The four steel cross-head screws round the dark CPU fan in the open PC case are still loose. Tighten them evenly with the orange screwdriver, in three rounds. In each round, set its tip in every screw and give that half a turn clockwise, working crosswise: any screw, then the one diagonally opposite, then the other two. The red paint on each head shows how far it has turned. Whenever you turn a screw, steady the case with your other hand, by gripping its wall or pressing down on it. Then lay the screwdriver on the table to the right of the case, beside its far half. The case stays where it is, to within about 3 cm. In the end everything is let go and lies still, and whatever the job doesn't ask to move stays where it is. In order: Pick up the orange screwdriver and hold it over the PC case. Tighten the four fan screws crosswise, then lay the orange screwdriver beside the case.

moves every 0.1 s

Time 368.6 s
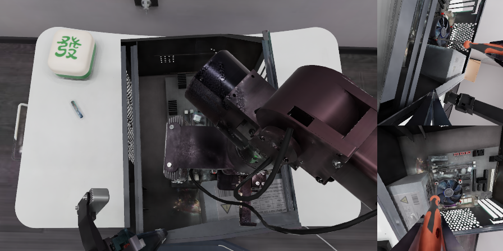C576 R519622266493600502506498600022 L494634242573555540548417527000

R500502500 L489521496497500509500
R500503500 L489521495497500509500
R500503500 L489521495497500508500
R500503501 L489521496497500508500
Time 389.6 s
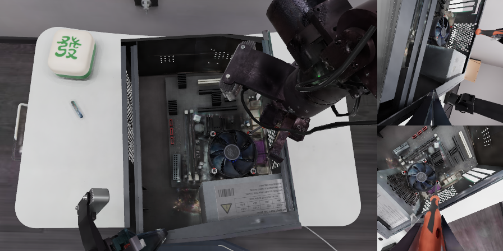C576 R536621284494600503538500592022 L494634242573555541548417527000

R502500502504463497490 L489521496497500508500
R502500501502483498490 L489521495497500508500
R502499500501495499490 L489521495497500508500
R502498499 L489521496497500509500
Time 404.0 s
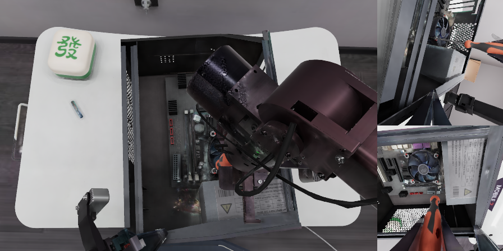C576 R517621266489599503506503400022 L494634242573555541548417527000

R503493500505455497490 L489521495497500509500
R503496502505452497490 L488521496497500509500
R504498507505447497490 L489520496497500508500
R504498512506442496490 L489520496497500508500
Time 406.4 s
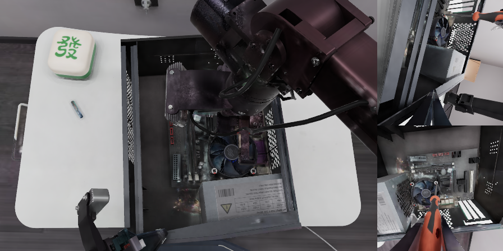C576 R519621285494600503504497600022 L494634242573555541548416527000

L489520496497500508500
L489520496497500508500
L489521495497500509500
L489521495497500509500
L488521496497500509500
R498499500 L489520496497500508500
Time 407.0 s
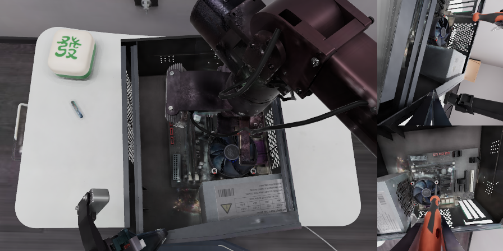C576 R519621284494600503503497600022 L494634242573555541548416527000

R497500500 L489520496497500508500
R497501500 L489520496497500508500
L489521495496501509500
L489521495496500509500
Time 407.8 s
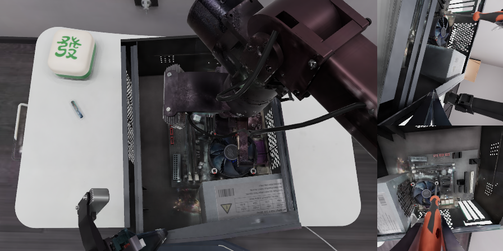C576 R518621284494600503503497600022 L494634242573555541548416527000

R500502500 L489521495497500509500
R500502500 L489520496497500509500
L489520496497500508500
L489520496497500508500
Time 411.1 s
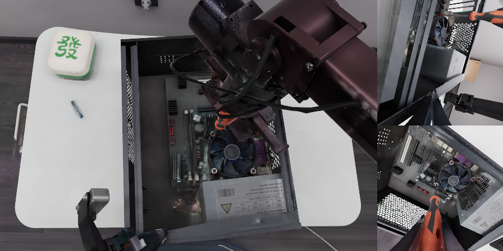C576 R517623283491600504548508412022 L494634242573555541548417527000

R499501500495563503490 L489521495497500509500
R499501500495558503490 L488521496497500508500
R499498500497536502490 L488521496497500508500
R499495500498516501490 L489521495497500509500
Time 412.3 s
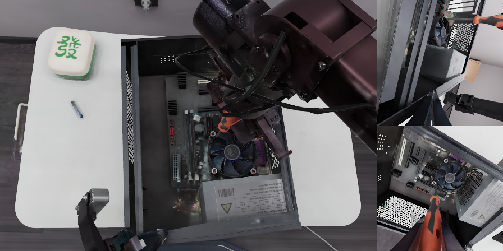C576 R519620281491600502557507418022 L494634242573555541548416527000

R519495484506438499490 L489520496497500508500
R520497483506437499490 L489520496497500508500
R521497482506437498490 L489521495497500509500
R522497481506437498490 L489521495497500509500
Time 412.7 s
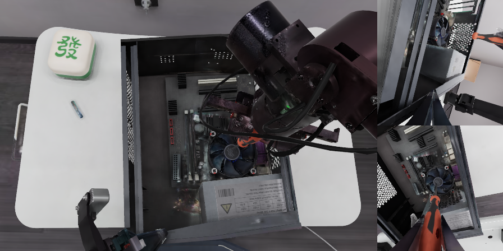C576 R527620274491600501598509481022 L494634242573555541548416527000

R522498482506437499490 L488521496497500509500
R521498482506437499490 L489520496497500508500
R518498485506437499490 L489520496497500508500
R515497486506437499490 L489520496497500508500
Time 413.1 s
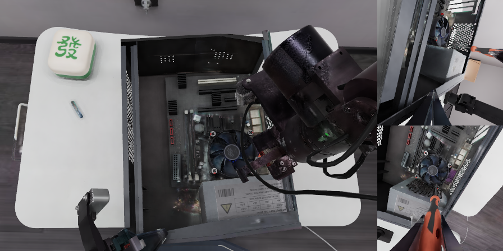C576 R536620268491600501584507555022 L494634242573555541548416527000

R511499491506437499490 L489521495497501509500
R508501493506436499490 L489521495497501509500
R503502497506441499490 L489521495497500509500
R500501499505446499490 L489520496497500508500
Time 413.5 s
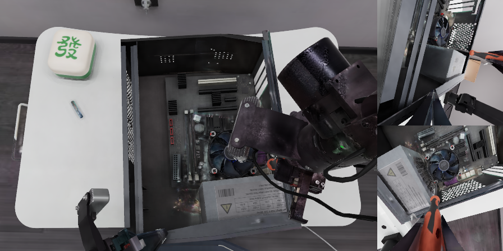C576 R538621267492600502525500597022 L494634242573555541548416527000

R499500500503466500490 L489520496497500508500
R500501499501484500490 L489521496497500508500
R500500498500495500490 L489521495497500509500
L489521495497500509500
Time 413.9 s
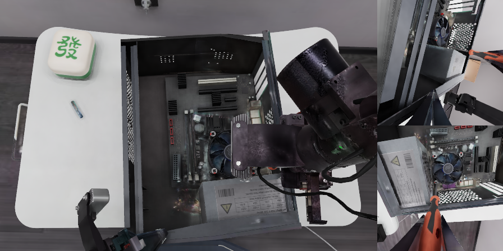C576 R538621267492600502504498600022 L494634242573555541548416527000

L488521496497500509500
L489520496497500508500
L489520496497501508500
L489520496497500508500
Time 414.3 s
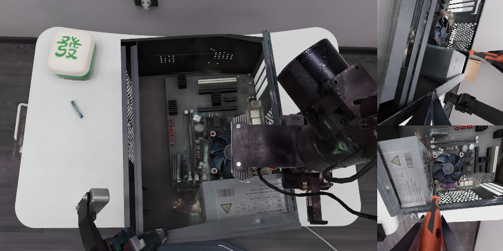C576 R538621267492600502504498600022 L494634242573555541548416527000

L488521495497500509500
L488521495497500509500
L488521496497500509500
L489520496497500508500
R498501500 L489520496497500508500
R496501500 L489520496497500508500
R497502500 L489520496497500509500
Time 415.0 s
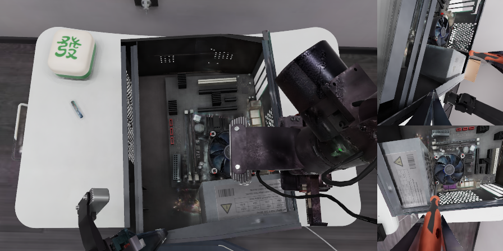C576 R538621266492600502502499600022 L494634242573555540548416527000

R499502501 L489521495497500509500
R500502502 L489520496497500508500
R500503501 L489520496497500508500
R500503501 L489521495497500509500
R500503501 L488521495497500509500
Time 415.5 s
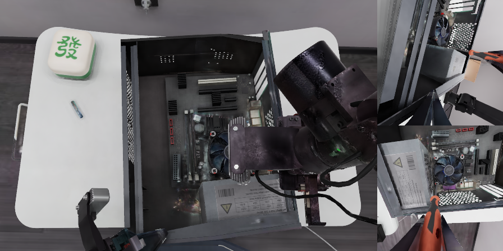C576 R537621266492600502502498600022 L494634242573555540548417527000

R500502501 L488521496497500509500
R500502500 L489520496497500508500
L489520496497500508500
L489520496497500508500
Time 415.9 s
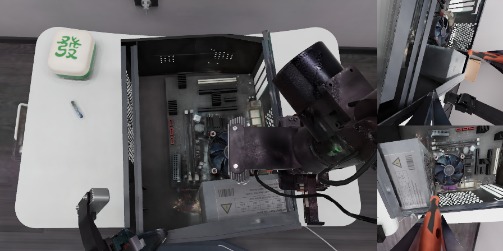C576 R537622266492600502503499600022 L494634242573555540548417527000

R500501500 L489521495497500508500
L489521495497500509500
R500501500 L488521495497500509500
R500501500 L488521496497500509500
R500503500 L489520496497500508500
R500503500 L489520496497500508500
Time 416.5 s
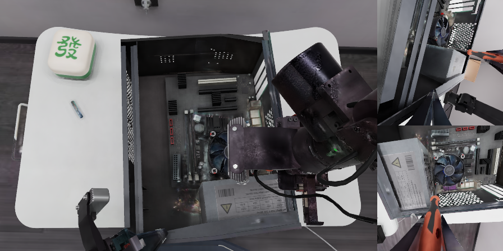C576 R537622266492600502503499600022 L494634242573555541548416527000

R500504501 L489520496497500508500
R500506501 L489520496497500509500
R500505501 L489521495497500509500
R499502501 L489521496497500508500
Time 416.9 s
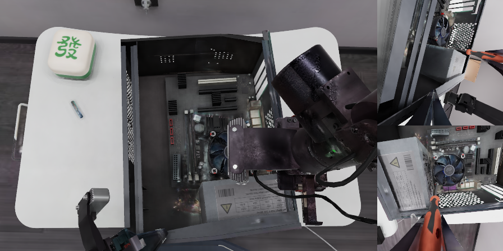C576 R537623267492600502503498600022 L494634242573555540548417527000

R499502501 L489520496497500508500
R500502501 L489521495497500509500
R500502501 L488521495497500509500
R499502501 L488521496497500509500
R499502500 L489520496497500508500
L489520496497500508500
R499502500498521501490 L489520496497500508500
R499502500496543502490 L489521495497500508500
R499502500494559502490 L489521495497500509500
R499501500494565503490 L488521495497500509500
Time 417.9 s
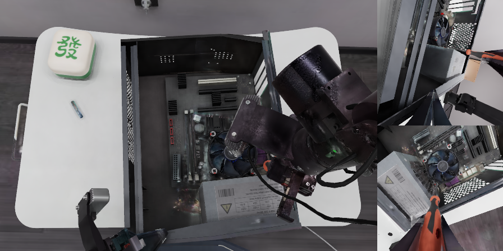C576 R538623266491600502552503585022 L494634242573555541548416527000

R498501500493567503490 L488521496497500509500
R498502500493568503490 L489520496497500508500
R498501500493569503490 L489520496497500508500
R498501501493569503490 L489520496497500508500
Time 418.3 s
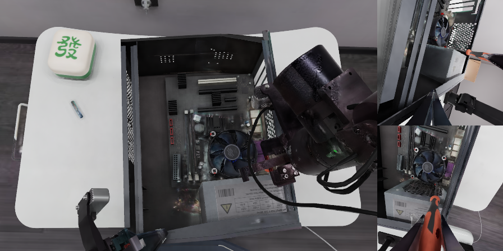C576 R537623265490599502598510518022 L494634242573555541548416527000

R498502501493568503490 L489521496497500509500
R498501501493568503490 L489521495497500509500
R498501501493568503490 L488521495497500509500
R498502501493568503490 L488521496497500508500
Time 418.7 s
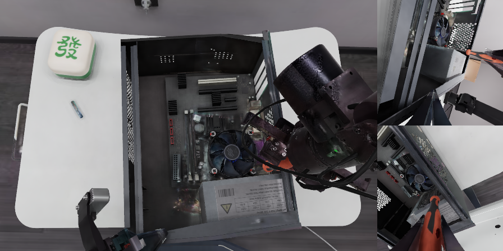C576 R537623265489599502579510439022 L494634242573555541548416527000

R498502501493568503490 L489520496497500508500
R498502501493568503490 L489520496497500508500
R499501501494564502490 L489520496497500509500
R499501501494559502490 L489520496497500509500
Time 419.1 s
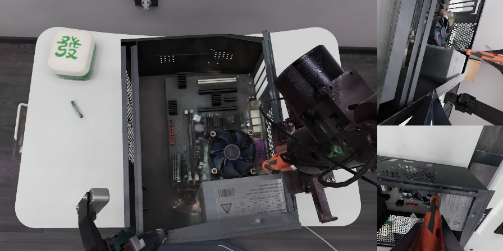C576 R536623265489599503510504401022 L494634242573555540548416527000

R499498501496536502490 L489520496497500508500
R499495500498516501490 L489520496497500508500
R499492500499505500490 L489521495497500508500
R499489499 L488521495497500509500
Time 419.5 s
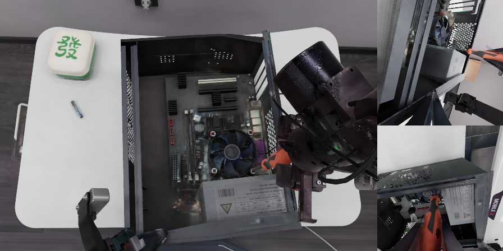C576 R535622266489599503487502401022 L494634242573555540548416527000

R501490498 L488521495497500509500
R502491498 L489521496497500509500
R502494498 L489520496497500508500
R502496498 L489520496497500508500
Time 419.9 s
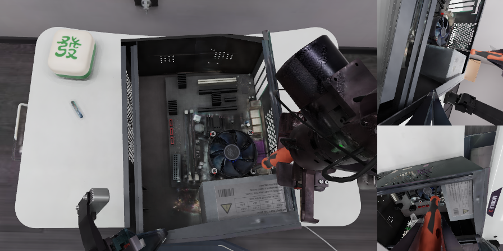C576 R535620266488599503487502401022 L494634242573555540548416527000

R502498498 L489520496497500509500
R502498498 L489521495497500509500
R502498499 L489520496497500508500
R501498500 L489520496497500508500
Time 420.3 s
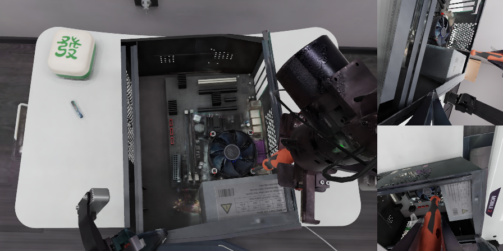C576 R535619266489599503487501401022 L494634242573555540548417527000

L488521495497500509500
L488521495497500509500
L489521496497500508500
L489520496497500508500
L489521495497500508500
R499494500503492498490 L488515495497500509500
R497488500506485496490 L488509496497500509500
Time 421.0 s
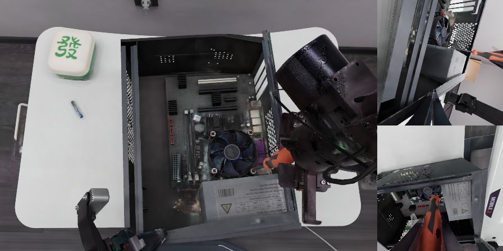C576 R535618266490599505492504400022 L493634241572556540549417528000

R495479499510473493490 L488498497497500508500
R494473499513464490490 L489487497498500506500
R495472500514459488490 L487479499499500504500
R498474502514459487490 L487473502
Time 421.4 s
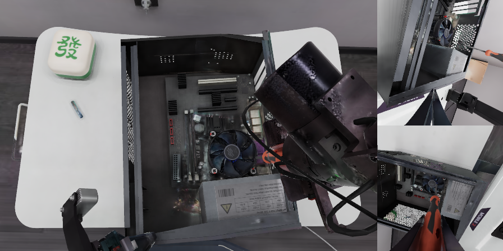C576 R532608265496598518535518408022 L489629241569562539554421530000

R503478505515459487490 L482477504
R506481508515458487490 L479481504
R510484512516458487490 L481485503
R512488515516457487490 L484488502
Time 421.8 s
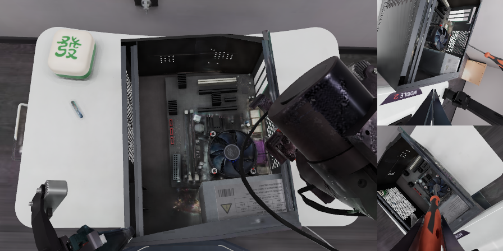C576 R535602267496594534578524442022 L482621243568562539553421531000

R517491519516457488490 L489492501
R519492523516457488490 L492493500
R522495526516457488490 L497496499
R523498527516456488490 L499497500
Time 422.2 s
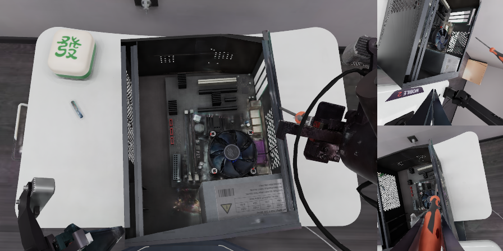C576 R545600274488588547598518491022 L479619243568562539554422531000

R522503528517455488490 L500498500
R521506528518454488490 L500498500
R522515532516466492490 L500498500
R523523535515477497490 L500498500
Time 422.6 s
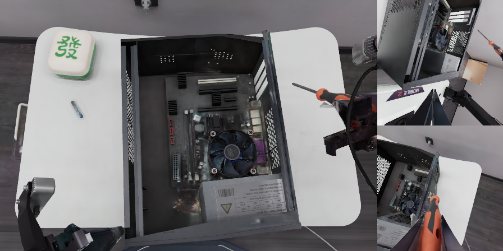C576 R557606284477582553594504535022 L479619243568562538554422531000

R524532538512488500490 L500498500
R524536539511493502490
R519542537510496503490
R514545535510497503490
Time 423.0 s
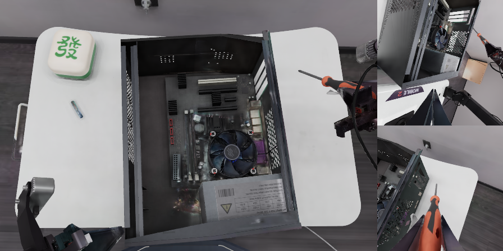C576 R566624296473577557592503540022 L479619243568562538554422530000

R503550529510498503490
R496551525510498503490
R491546521510499503490
R490541520510499502490
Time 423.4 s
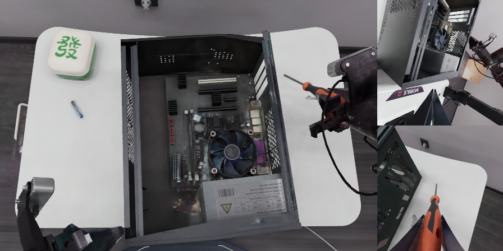C576 R566647302471574561591502541022 L479619243568562538554422530000

R492532518509499502490
R494526516507500502490
R499518506506500502490
R503517494504500501490
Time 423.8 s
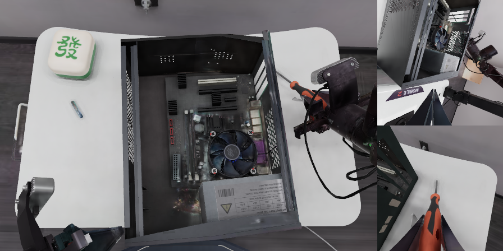C576 R564657305469569565591502541022 L479619243568562539554422530000

R505521488
R506527486
R506528487
R505526489
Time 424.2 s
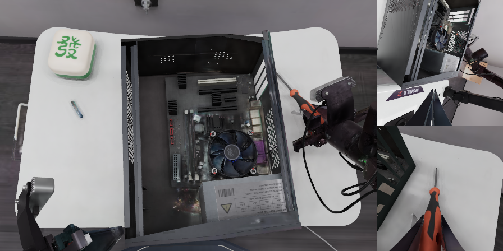C576 R566667300469569566591502541022 L479619243568562539554422530000

R504524492
R502521493
R501517495
R501515496
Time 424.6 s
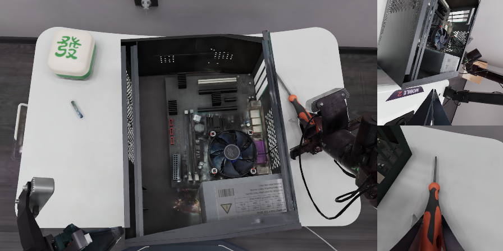C576 R567674299469568566591502541022 L479619243568562539554422530000

R501512496
R500509497
R500506497
R500503497
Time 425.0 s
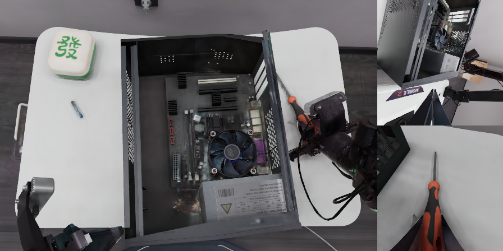C576 R567676298469568566591502541022 L479619243568562539554422530000

R501502497
R501503497
R501503497
R501502497
R500502497
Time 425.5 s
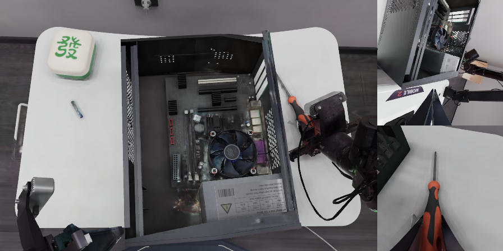C576 R567676298469568567591501541022 L479619243568562539554422530000

R500502497
R500502498
R500502498
R499502498
R499502498
R500501498
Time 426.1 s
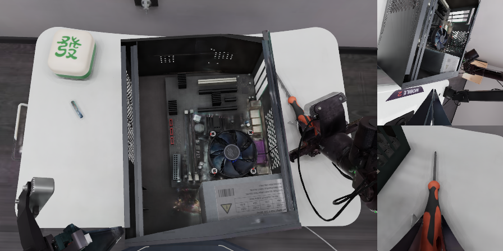C576 R567676298469568567591501541022 L479619243568562539554422530000

R500501498
R500502498
R500501498
R499501499
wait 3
R501501499500500500523
R501501499500500500523
R501500501500500500519
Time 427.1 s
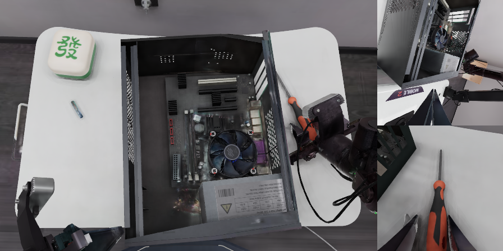C576 R566677297466567565590503544042 L479619243568562539554422530000

R505501503500502498500
R505501502500502498500
R504501501
R504501501
R504501501
R504500501
R506494499
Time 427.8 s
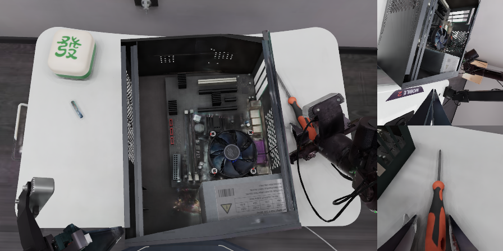C576 R566677297467568565590502543044 L479619243568562539554422530000

R507489496
R507477494
R505466495504499501500
R505459497506498501500
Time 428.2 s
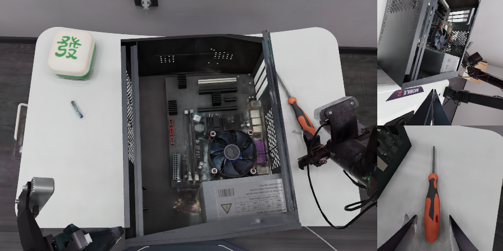C576 R571670292471571564592502539044 L479619243568562539554422530000

R504460495505498502500
R502466496504497502500
R501471498504497502500
R498480502504497501500
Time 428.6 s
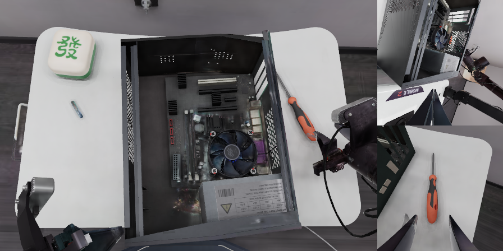C576 R573661288471572563592503539044 L479619243568562539554422530000

R497486506505497501500
R496489509506497501500
R497488511507498501500
R497488511507498501500
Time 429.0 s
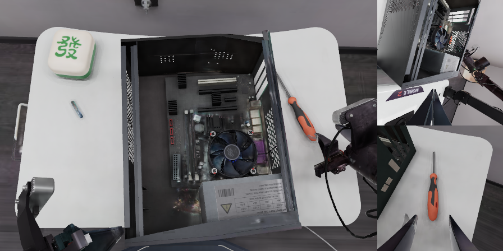C576 R573661288471572563592503539044 L479619243568562539554422530000

R497488511507498501500
R497490508505498501500
R498493506503499501500
R499496503
